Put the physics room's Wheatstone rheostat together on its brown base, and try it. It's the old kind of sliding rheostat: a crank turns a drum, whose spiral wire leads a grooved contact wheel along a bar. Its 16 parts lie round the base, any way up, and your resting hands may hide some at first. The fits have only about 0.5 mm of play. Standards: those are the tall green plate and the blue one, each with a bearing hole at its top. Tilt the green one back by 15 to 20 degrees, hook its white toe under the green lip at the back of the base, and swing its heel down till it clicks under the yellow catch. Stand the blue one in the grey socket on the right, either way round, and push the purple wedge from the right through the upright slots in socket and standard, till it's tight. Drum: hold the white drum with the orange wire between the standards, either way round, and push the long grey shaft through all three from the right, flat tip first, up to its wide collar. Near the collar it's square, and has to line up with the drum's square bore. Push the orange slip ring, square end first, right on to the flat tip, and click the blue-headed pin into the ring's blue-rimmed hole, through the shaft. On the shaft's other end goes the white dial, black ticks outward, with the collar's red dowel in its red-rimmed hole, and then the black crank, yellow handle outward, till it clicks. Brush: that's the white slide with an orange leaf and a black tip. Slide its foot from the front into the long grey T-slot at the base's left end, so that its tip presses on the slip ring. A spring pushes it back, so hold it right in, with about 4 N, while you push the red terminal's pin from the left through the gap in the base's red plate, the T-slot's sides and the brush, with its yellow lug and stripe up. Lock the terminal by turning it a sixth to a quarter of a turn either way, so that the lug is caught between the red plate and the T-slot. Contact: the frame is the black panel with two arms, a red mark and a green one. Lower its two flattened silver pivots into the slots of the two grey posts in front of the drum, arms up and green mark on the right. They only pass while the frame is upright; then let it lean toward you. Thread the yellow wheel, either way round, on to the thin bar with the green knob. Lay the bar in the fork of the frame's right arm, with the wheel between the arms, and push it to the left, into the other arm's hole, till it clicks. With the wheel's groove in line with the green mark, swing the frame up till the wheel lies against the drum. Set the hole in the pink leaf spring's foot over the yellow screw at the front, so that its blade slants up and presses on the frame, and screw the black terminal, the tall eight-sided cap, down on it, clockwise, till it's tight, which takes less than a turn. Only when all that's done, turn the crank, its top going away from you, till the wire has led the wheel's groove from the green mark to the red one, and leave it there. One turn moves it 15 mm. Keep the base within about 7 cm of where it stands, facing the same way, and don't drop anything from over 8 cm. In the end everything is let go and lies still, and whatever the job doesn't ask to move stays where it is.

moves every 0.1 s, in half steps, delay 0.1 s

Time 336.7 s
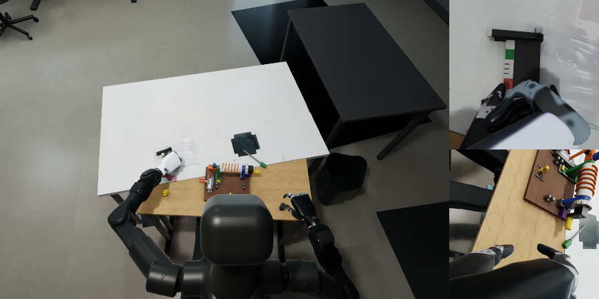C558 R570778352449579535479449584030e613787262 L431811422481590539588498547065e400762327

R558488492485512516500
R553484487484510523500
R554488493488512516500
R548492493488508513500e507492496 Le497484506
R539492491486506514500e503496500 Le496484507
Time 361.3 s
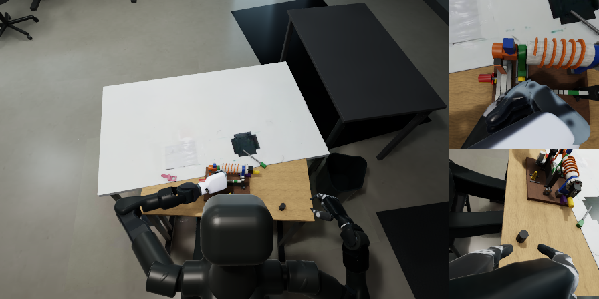C558 R593771346430567524505471596032e619781258 L494790387501587550600499500008e406756335

L497522503e501500501
L497514503
L497508500
L499504501
hold
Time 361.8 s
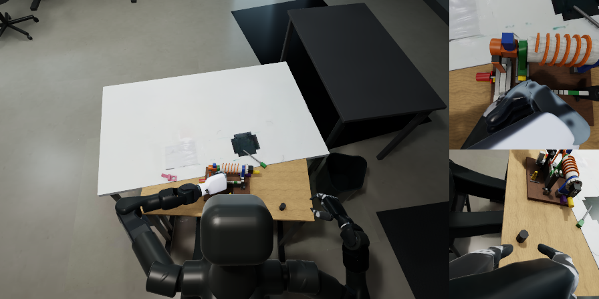C558 R593771346430567524505471596032e619781258 L494794386501587549600499500008e406756335

hold
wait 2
L497504500
L497506500
L500508500
L500508500
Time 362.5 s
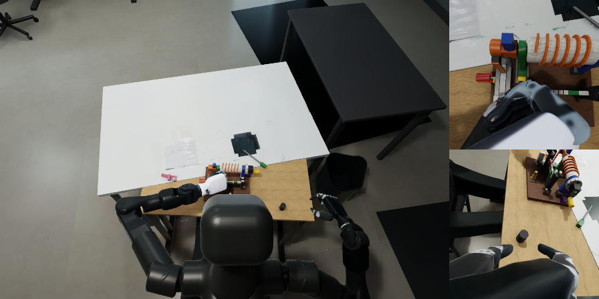C558 R593771346430567524505471596032e619781258 L494794387501587550600499500008e406756335

L499508501
L500500500
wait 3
L501502496500500503497
L503502494502498507497
L504502490510498504497
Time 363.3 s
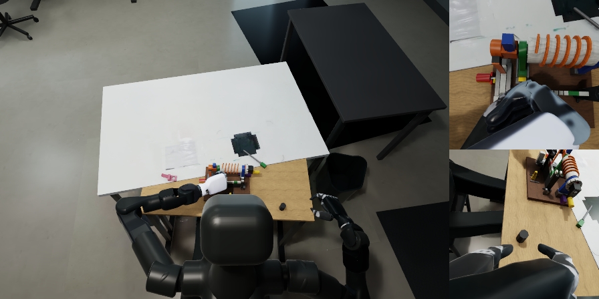C558 R593771346430567524505471596032e619781258 L494794387499586550600500501008e406757335

L504502484520500502497
L501504484514502500497
L501508482514502500497
L500508480520500500497
L501508482514500500497
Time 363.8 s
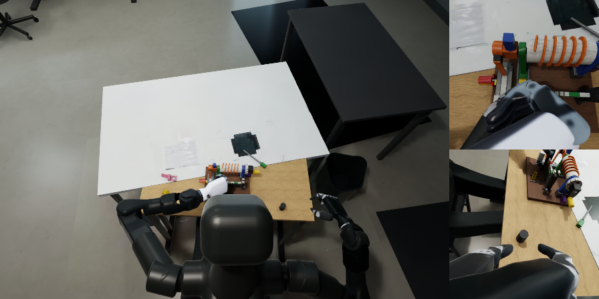C558 R593771346430567524505471596032e619781258 L495793385498578563600502501008e406759334

L500510483513500498497
L498510482518500498497
L498510482514500497497
L498510482513500495497
L498510482517502497497
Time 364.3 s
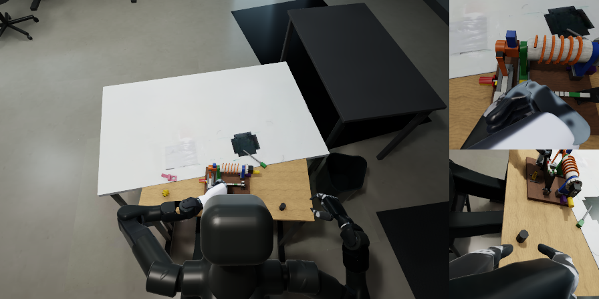C558 R593771346430567524505471596032e619781258 L494794382499567574600500501008e405765330

L500510483513502498497
L500512483513500498497
L501512482518500498497e500546462
L500512483514500497497e500544462
L498516482513500498497
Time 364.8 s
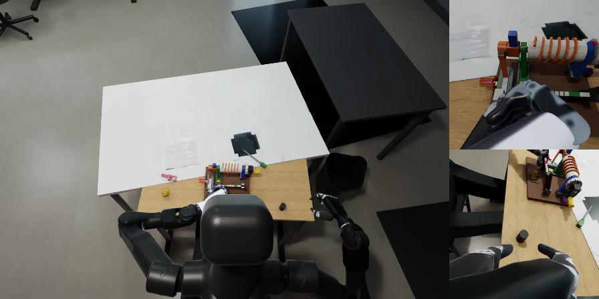C558 R593771346430567524505471596032e619781258 L494794379500555584600499501008e405771325

L501514482517500500497
L501512484513500498497
L500510489e501526473
L501508493e500518480
L500504494
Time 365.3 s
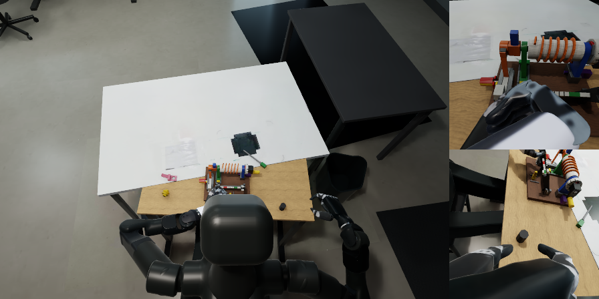C558 R593771346430567524505471596032e619781258 L494796377500546589600498501008e406778319

L501504496
L500504497
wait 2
L500502497500502500522
L501502499500502500522
L501502499500500500513
L500496503500498500505
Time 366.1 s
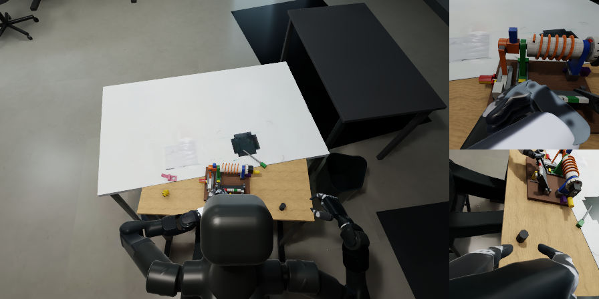C558 R593771346430567524505471596032e619781258 L494797376501547588600498500018e406779318

L500496503
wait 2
L497488486
L495480468
L471470470496504502500
L442472480489506506500
